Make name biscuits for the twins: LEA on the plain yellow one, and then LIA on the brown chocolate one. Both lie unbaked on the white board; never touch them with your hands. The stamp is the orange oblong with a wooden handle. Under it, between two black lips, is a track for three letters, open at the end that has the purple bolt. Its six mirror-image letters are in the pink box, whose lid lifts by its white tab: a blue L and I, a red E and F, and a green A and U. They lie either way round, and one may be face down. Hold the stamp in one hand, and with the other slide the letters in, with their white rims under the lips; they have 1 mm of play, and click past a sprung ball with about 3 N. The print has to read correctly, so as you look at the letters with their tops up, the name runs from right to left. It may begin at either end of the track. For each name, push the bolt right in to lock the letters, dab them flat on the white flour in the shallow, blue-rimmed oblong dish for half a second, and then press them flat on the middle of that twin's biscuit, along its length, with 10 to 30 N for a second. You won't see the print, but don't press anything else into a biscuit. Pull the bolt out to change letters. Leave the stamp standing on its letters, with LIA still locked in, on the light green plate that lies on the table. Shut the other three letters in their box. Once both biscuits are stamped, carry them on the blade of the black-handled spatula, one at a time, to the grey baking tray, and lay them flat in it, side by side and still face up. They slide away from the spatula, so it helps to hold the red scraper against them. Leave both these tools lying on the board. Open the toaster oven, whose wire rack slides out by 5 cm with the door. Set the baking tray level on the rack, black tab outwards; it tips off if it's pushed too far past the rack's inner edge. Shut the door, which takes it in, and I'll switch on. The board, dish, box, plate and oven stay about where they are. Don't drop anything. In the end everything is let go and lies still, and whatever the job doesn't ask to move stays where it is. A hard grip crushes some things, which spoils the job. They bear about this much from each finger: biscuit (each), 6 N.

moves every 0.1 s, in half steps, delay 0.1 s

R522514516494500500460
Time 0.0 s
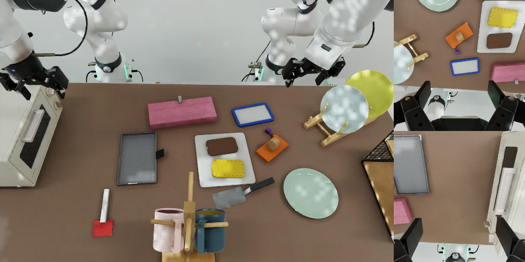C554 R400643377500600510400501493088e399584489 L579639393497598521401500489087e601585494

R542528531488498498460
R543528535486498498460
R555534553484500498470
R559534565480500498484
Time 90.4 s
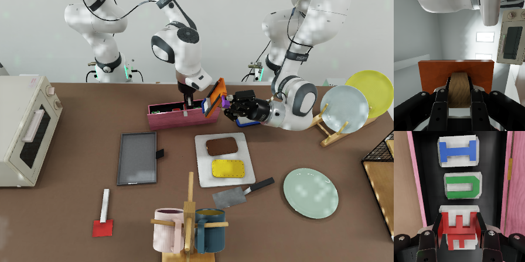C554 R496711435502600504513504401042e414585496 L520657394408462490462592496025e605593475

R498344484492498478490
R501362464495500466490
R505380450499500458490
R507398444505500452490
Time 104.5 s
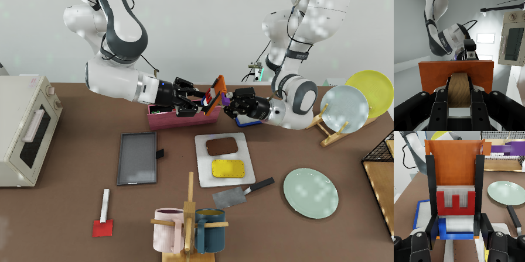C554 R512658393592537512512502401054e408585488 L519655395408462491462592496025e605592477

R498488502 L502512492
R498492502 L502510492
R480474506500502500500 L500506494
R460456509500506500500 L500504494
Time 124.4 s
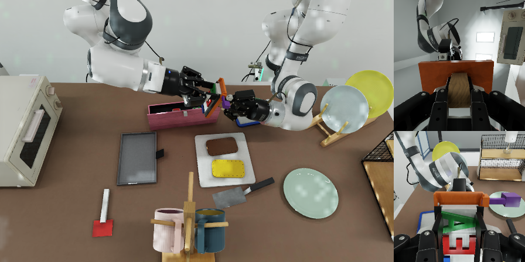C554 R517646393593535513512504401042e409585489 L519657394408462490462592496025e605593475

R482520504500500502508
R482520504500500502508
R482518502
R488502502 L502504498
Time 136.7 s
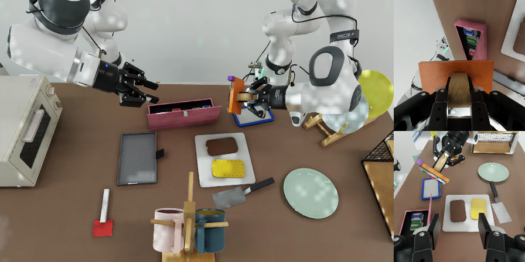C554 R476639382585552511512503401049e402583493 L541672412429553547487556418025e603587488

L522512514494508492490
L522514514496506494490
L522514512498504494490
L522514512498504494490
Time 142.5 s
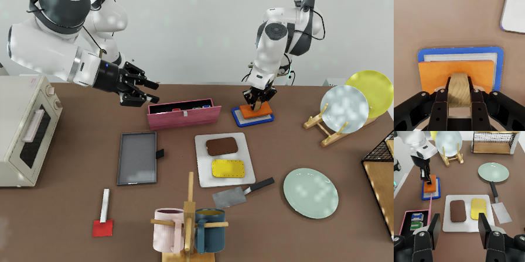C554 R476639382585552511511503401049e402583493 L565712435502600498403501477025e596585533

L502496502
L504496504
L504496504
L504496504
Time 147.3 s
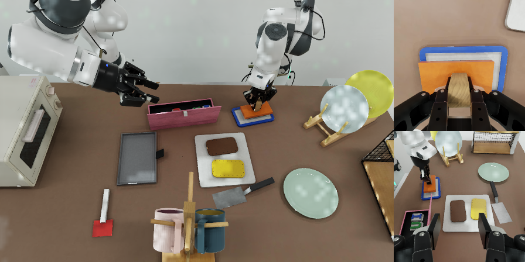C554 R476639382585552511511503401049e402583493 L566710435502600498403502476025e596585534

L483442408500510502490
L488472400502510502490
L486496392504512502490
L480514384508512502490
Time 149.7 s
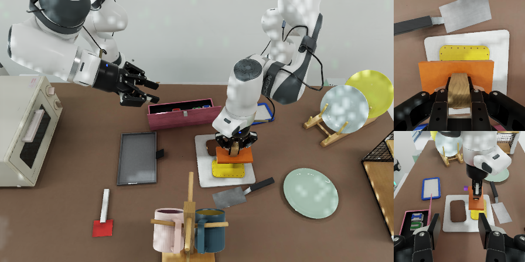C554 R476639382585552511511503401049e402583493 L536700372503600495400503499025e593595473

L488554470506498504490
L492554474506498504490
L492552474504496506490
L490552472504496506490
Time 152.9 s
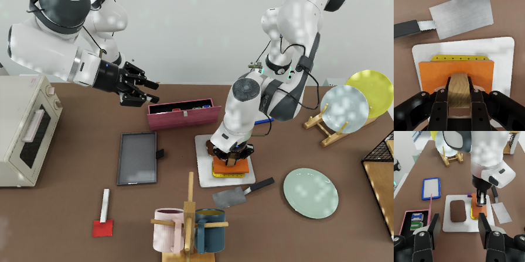C554 R476639382585552511512503401049e402583493 L535710369501600498400501498025e592601465

hold
L498508498
L498518498
L498526498
L496532496
L496540492
L494548490
L494552490
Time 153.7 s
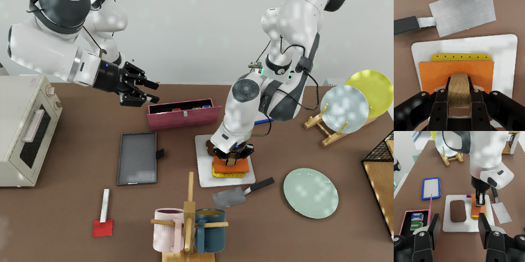C554 R476639382585552511511503401049e402583493 L535711369502600499400502498025e592601465

L496558494500498500490
L498564496502498500490
L498570498504498500490
L500576500
L500580502506498500490
L502586504508498500490
L502588506508498500490
L502588506508498500490
L502588506508498500490
L502588506508498500490
L502588506508498500490
L502588506508498500490
L502588506508498500490
L502588506508498500490
L502588506508498500490
L502588506508498500490
L502588506508498500490
L502588506508498500490
L502588506508498500490
L502588506508498500490
L502588506508498500490
L502588506508498500490
L502588506508498500490
L502588506508498500490
L502588506508498500490
R500500498500500500486 L500558500506498500490
R500500498500500500486 L496528496502498502490
R500500498500500500488 L496524494
L496494494
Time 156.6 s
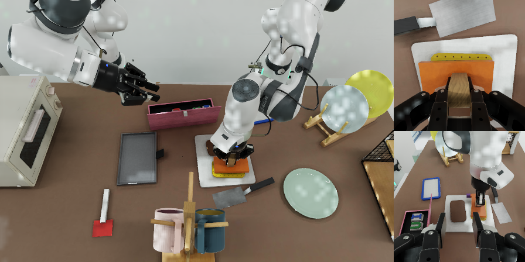C554 R476639382585552511511503401036e402583493 L535711369502600498400502498025e592600465

L496464492
L494434492500498502490
L494434492
L488428500510486504490
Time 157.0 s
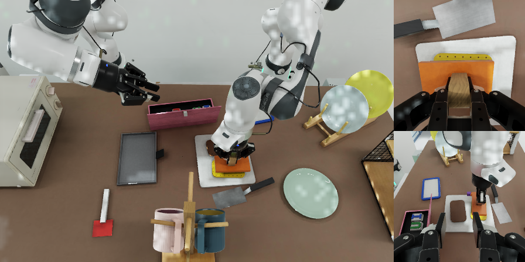C554 R476639382585552511511503401036e402583493 L536707369503600498400503498025e592600466

L486432508520474508490
L482448510528464510490
L478464506532458513490
R502498498504502500500 L476478502534456513490
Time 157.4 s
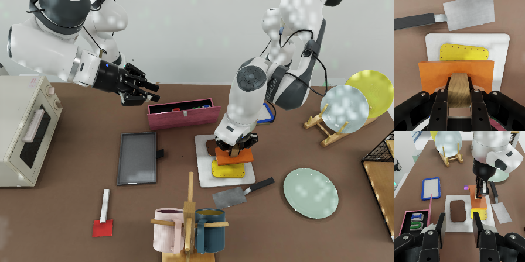C554 R476639382585552511511503401036e402583493 L536696372502600506401502487025e593598468

R506498498508504500500 L472490498536454513490
R510498498516508500500 L470498494538454515490
R514496498522512500500 L468500489538452515490
R518496498526514502500 L468500489538452515490
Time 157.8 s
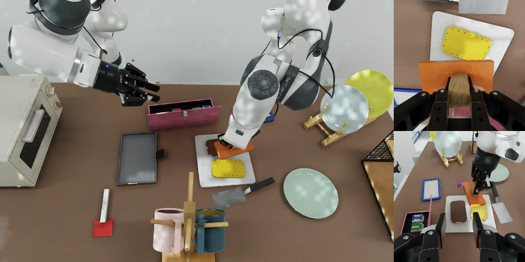C554 R477639382585551511509507401036e402584492 L535691376494597524407503464025e593601464

R522494500528514502500 L468498489538452515490
R524494500530514502500 L468494491538454513490
R524494498530514500500 L470492492540454513490
R524496498530514500500 L470490492540456511490
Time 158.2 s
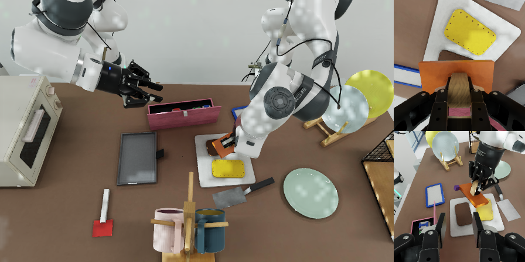C554 R479638382586550512503518402036e402584492 L534689378485592536416507447025e594605460

R524496498530514500500 L470490492540456511490
R524496500530514502500 L470490492540456511490
R526494500530514502500 L470492494542454511490
R526494500530514502500 L472490494542454511490
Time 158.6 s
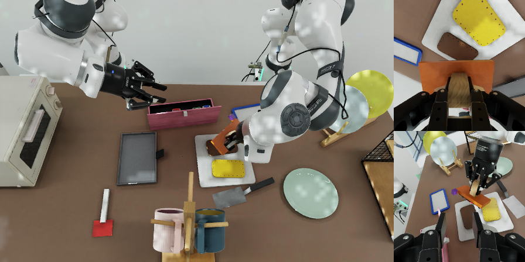C554 R482638381587548513496532405036e403584490 L532685380472583549430518430025e596610455

R526494500530516502500 L474490494542456511490
R524494498530516500500 L474488494542456511490
R524494498530516500500 L476488494542456511490
R522496498528514502500 L476488494540460511490
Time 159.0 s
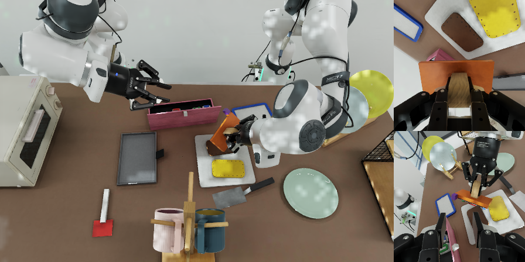C554 R484638381588546513490545411036e403585489 L530682382459571556446530422025e598612453

R522496498526514502500 L478490496538464511490
R520496498522512502500 L480494496534470511490
R520496498522510502500 L480496498534470511490
R520496498522510502500 L480496500534470511490
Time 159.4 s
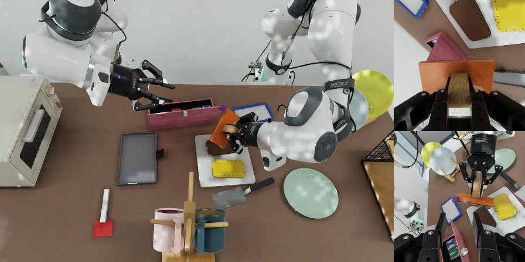C554 R486638381588546513485553416036e403585488 L529679383449562559456540420025e601613452

R520496498522510500500 L482496500532472511490
R516496500516508500500 L486500498524480508490
R512496500510506500500 L488502494516486506490
R508496502506504502500 L488502492510490506490
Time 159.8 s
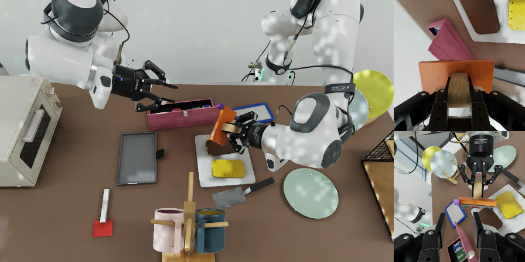C554 R488637380589544513482559422036e404585487 L528678384441554560463549421025e603613452

R508496502506502502500 L486502492508492506490
R508496502 L488502492506494506490
R506498502 L488502492506494506490
R506498502 L490504490506496504490
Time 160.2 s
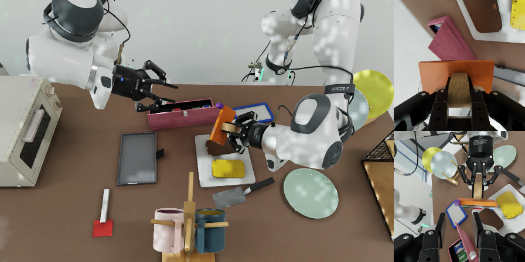C554 R488637380589544513482560422036e404585487 L527678384440552561464550421025e603613451

L494506490
L496508490
R496502498 L496504492
R496504498 L496500492
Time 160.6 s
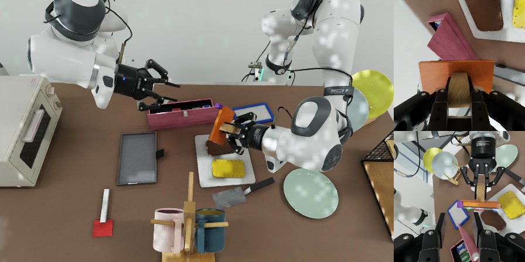C554 R490637380589544514481562423036e404585487 L527679384438550561465551422025e603614451

R494504500 L498498492
R494502500 L498496494
R494502500 L498496498
R496502502
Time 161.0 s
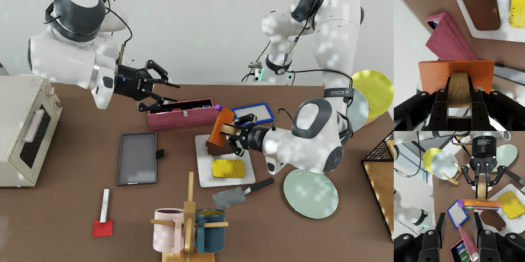C554 R489637380589544514481562424036e404585487 L527678382437550560465551421025e603615450

R496502502 L498500504
L498502504
L500504504
L502502502
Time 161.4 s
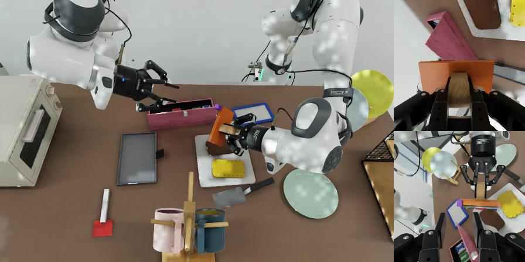C554 R489637380588545514481561423036e404585487 L526678383438550561464551422025e603615450

L504502500
L504502500
L504502500
L504502500
L504502500
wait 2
R506498502506504500500 L500494506510488502490
R512496500514508500500 L496486510524478504490
R516496500522512500500 L494478514534468507490
R520496498526514500500 L494476520540464509490
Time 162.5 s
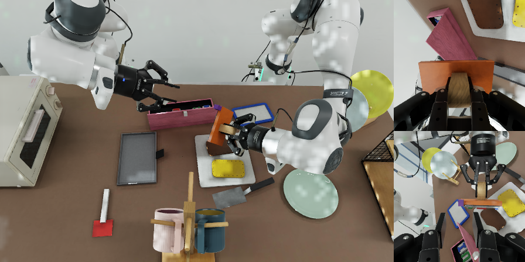C554 R490637380588545514479565427036e404585487 L525677382434544560469557424025e604615450

R522494496526516498500 L496474524542462511490
R524494492526516498500 L494470526542460511490
R526494490526516496500 L494468528542460511490
R528494488528518496500 L492466530542460511490
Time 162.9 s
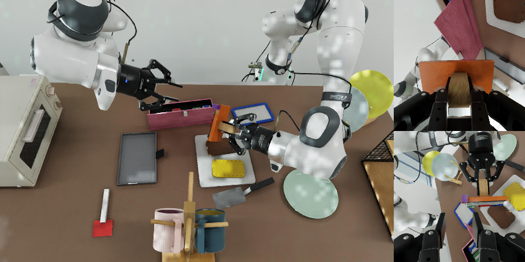C554 R491637381588545514474572436036e404585487 L525674383424529558475570433025e607614451

R530494486528518494500 L491468532542460511490
R532494485528518494500 L489470532542460511490
R532494485528518494500 L489472532542460511490
R534494485528518494500 L489472532544460511490
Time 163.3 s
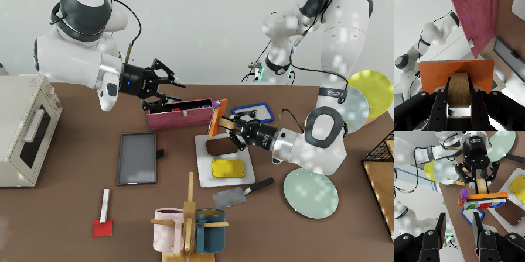C554 R493637381589543514469580448036e405585486 L523670385414510549479582446025e610610454

R534494485528518496500 L491474532544460511490
R536494485526518496500 L491474532544460511490
R536492485526518496500 L493476534542462513490
R536492485526518494500 L493478534542462515490
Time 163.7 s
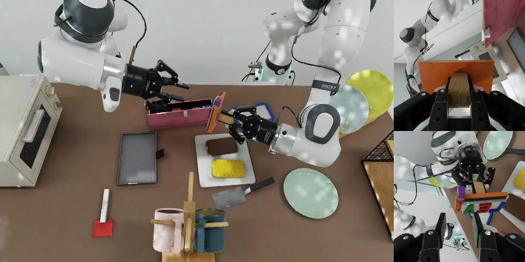C554 R496636380590542513465586463036e405586486 L522664387406490534477591464025e611605459

R536492487528518494500 L493478534542464517490
R534494487528520494500 L493480534542464517490
R536496487528520494500 L495480534542464517490
R536496487528518494500 L497480536544464519490
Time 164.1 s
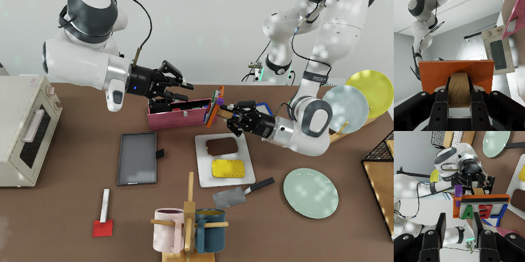C554 R498636380590541512463590475036e405586485 L520660388405474519470593477025e612602463

R546500489528518496500 L499480538542466517490
R554504489526518496500 L501482540540470517490
R564510491520514496500 L505490536528478508490
R566512493514510494500 L508496530516486500490
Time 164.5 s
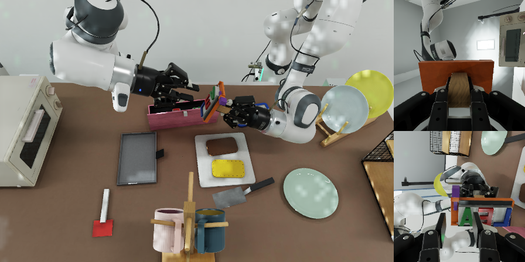C554 R503636380591540511461592490036e406586485 L519657390408460500461591491025e611598468

R560514491508508494500 L510502524510490496490
R552512489506508494500 L510502516506492494490
R542508489504506494500 L510502516506492494490
R538506491504506494500 L508502518504494494490
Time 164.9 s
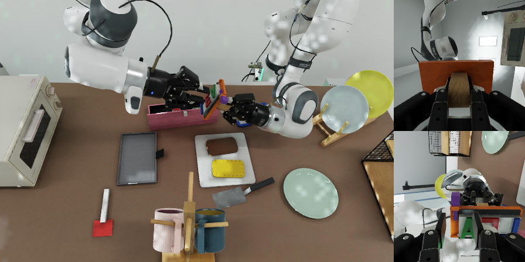C554 R510639380591539511461592494036e408587483 L519656391409459495459591493025e610596470

R534504491504506496500 L504504518504494494490
R534504491502506496500 L502506518502496494490
R534504491502506496500 L498506512502498494490
R534504491502504496500 L496506504
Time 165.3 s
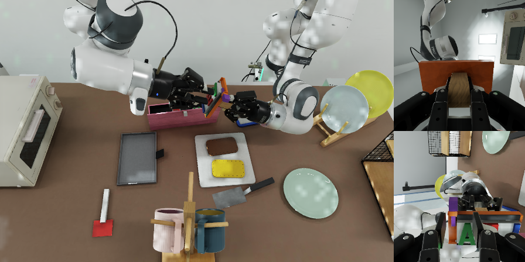C554 R512640381591539510461592494036e409587482 L520656393409460493460592494025e609594473

R528502490502504494500 L496504498
R524502490502504494500 L498502494
R520500488502506494500 L498502494
R518500488502506496500 L500502494
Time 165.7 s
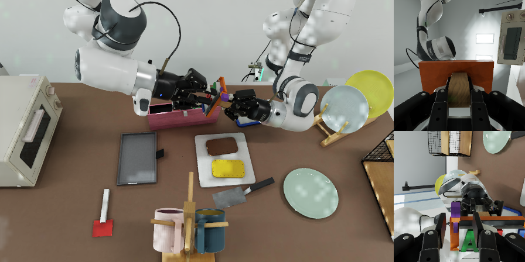C554 R514641381591539511461592494036e409588482 L520656394408462492463593494025e609593475

R516498490502506496500 L500502494
R516498490502504496500 L500502494
R514500492 L500502494
R508500494 L498502494
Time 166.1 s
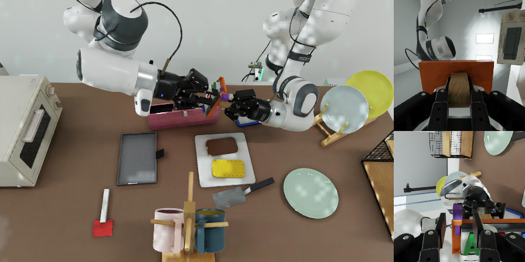C554 R516640380592538510462592495036e410588481 L520656394408462492463593494025e609593475

R502500494 L498502494
R498500496 L500502494
L498502496
L498504496
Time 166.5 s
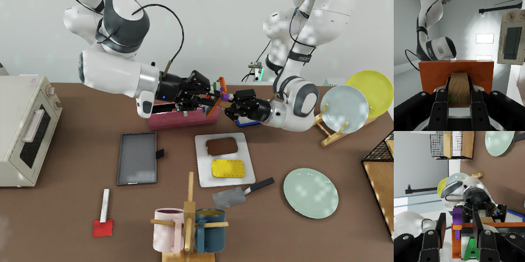C554 R516641379592537509463593496036e410588480 L520656394408462492463592494025e609593475

L498504498
R500498504 L498504498
R500498504
hold
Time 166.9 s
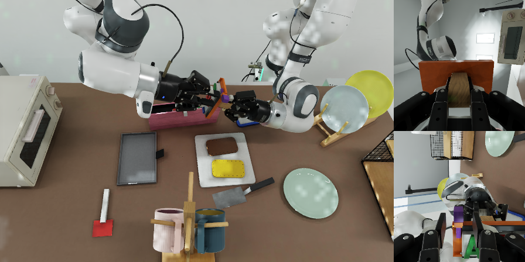C554 R517640379592537509463593496036e410588480 L520656393408462492462592494025e609594474

L498500504
L498498506
L498498506
L498498506
L498498506
L500500506
L500500504
L502500504
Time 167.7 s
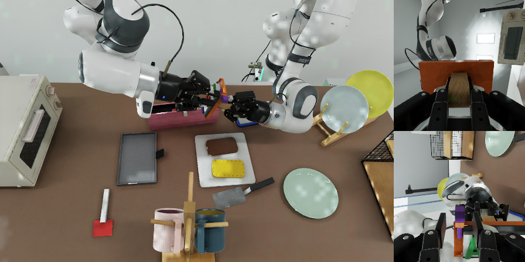C554 R517640379592537509463593496036e410588480 L520657393408461492462592494025e609594473

L502500504
R510504504 L502500504
R518508504
R524512504
R526514502500502500500
R526516496
R526518492
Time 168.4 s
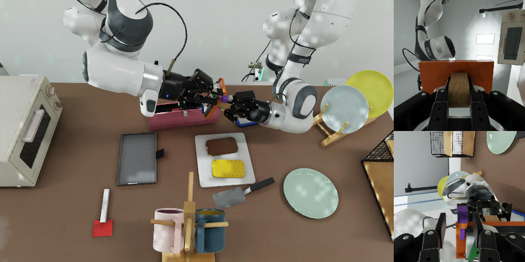C554 R519640381592537510463593496036e411588481 L520657393408461493462592494025e609594473

R526520492
R526520490
R522518490
R518514488
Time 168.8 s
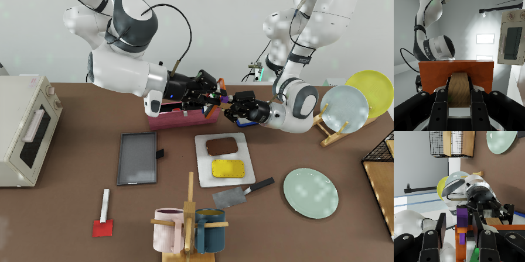C554 R521642381592538510462593496036e411589480 L520657393408462493462592494025e609594473

R514510488
R510508488
R510508488
R510508488
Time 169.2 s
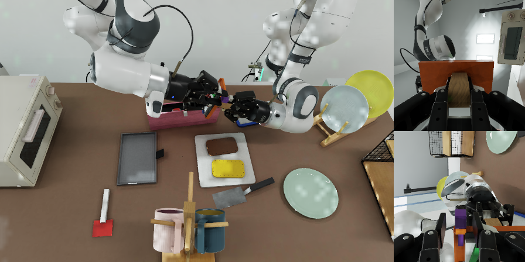C554 R522642382592538510462593496036e412589480 L520657393408461493462592494025e609594473

R510508488
R506504492
R502502494
R500498496
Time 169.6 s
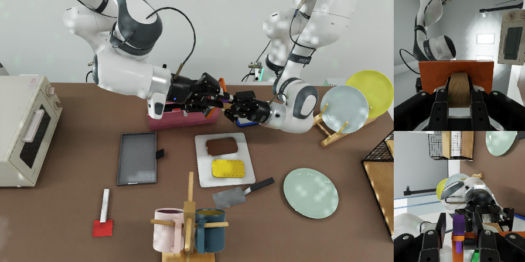C554 R523644380592538509462593497036e412589479 L520657393408461493462592494025e609594473

hold
hold
hold
hold
